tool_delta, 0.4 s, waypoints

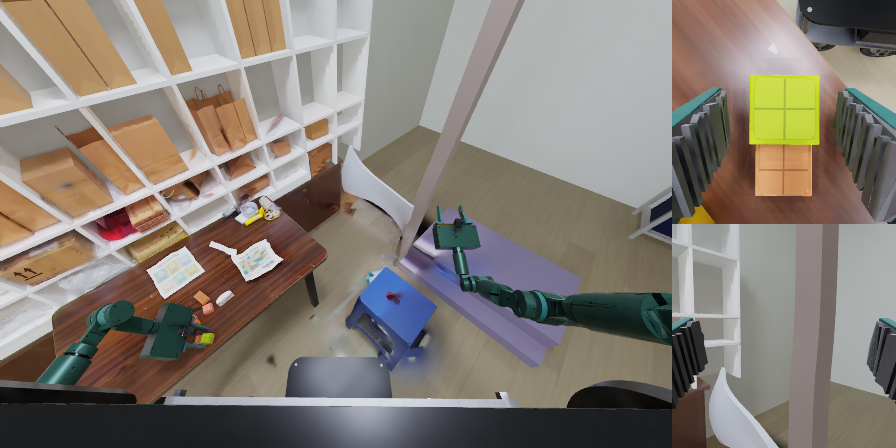R 457 647 613, 1 -33 94, 100 -1 -1, 80. L -482 852 185, 43 90 4, 9 0 -100, 49. Base. Camera 891, -1 77 64, 100 1 0

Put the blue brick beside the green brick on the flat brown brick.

R500500500500500500500 L512497462501495498499 B500500500
